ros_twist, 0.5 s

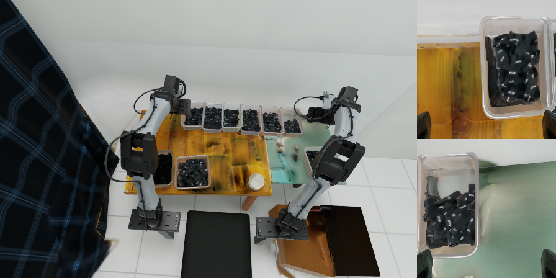R 471 -439 158, 51 3 -86, -3 -100 -5, 86. L 476 212 169, 52 -5 -85, 0 -100 5, 86. Camera -163 42 969, 52 2 -86, 6 -100 1

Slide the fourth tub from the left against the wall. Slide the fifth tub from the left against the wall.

right_twist: {linear: {x: -0.001, y: -0.001, z: -0.003}, angular: {x: 0.01, y: 0.01, z: 0.00}}
right_gripper: {position: 0.090}
left_twist: {linear: {x: -0.001, y: 0.001, z: -0.003}, angular: {x: 0.01, y: 0.01, z: 0.00}}
left_gripper: {position: 0.090}
